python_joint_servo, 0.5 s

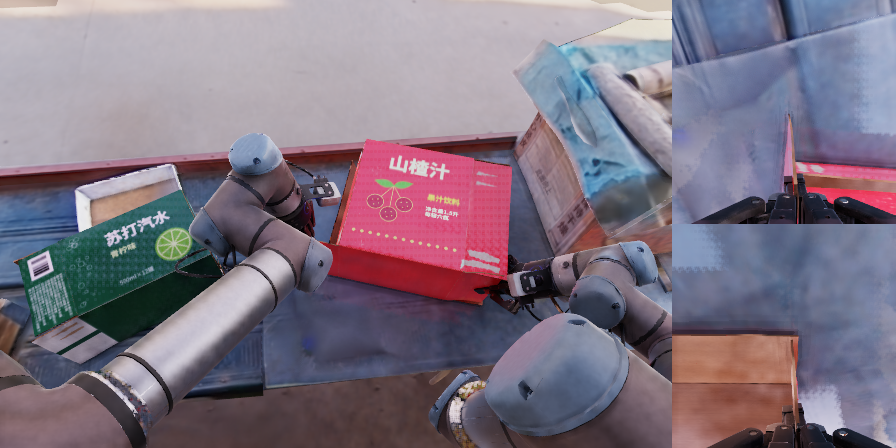R joints 40 -95 137 -108 -57 -129, 372 -323 87, 19 62 -76, -95 30 1, 3. L joints 54 -80 109 -126 -103 66, 480 42 156, -6 -26 -96, 97 -23 0, 3. Camera 60 25 995, 48 -4 -87, -8 -100 0
right.servo_j([0.700, -1.655, 2.400, -1.880, -1.002, -2.259])
right.gripper.move(0.003)
left.servo_j([0.934, -1.390, 1.901, -2.190, -1.804, 1.159])
left.gripper.move(0.003)

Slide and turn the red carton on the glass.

right.servo_j([0.700, -1.654, 2.397, -1.875, -1.004, -2.267])
right.gripper.move(0.037)
left.servo_j([0.934, -1.389, 1.902, -2.191, -1.804, 1.159])
left.gripper.move(0.037)
